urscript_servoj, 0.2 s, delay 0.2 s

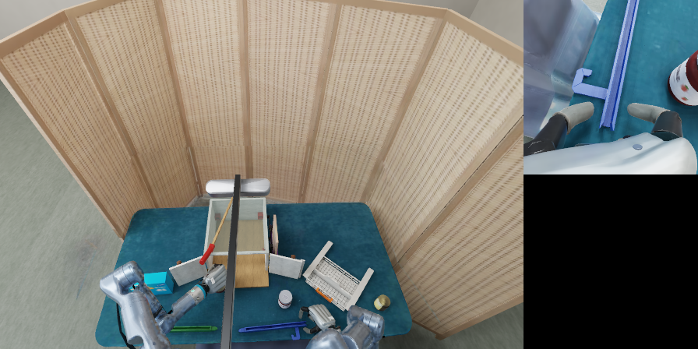R joints 30 -101 -47 -74 -66 103 14, 203 -224 35, -9 60 -79, 95 29 11, 36, tips 7 99 118, -1 128 143, -13 85 74, -31 81 76, -47 82 64. L joints -61 -77 17 -118 60 76 87, 352 147 149, 48 24 -85, 48 -88 2, 65, tips -13 81 127, 0 136 149, 13 71 73, 29 75 69, 47 77 66. Camera -111 -37 1283, 69 -1 -73, 0 -100 1
servoj([0.5233, -1.7691, -0.8229, -1.2944, -1.1500, 1.8006, 0.2507]) # right
rq_move(165) # right
set_thumb([0.007, 0.099, 0.118]) # right
set_index([-0.001, 0.128, 0.143]) # right
set_middle([-0.013, 0.085, 0.074]) # right
set_ring([-0.031, 0.081, 0.076]) # right
set_little([-0.047, 0.082, 0.064]) # right
servoj([-1.0589, -1.3436, 0.2916, -2.0549, 1.0453, 1.3187, 1.5161]) # left
rq_move(89) # left
set_thumb([-0.013, 0.081, 0.127]) # left
set_index([0.000, 0.136, 0.149]) # left
set_middle([0.013, 0.071, 0.073]) # left
set_ring([0.029, 0.075, 0.069]) # left
set_little([0.047, 0.077, 0.066]) # left

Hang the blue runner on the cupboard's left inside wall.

servoj([0.4778, -1.8297, -0.8124, -1.1583, -1.1326, 1.7576, 0.2908]) # right
rq_move(255) # right
set_thumb([0.008, 0.105, 0.109]) # right
set_index([-0.001, 0.119, 0.140]) # right
servoj([-0.8850, -1.3223, 0.4162, -2.0994, 1.2264, 1.4355, 1.5495]) # left
rq_move(202) # left
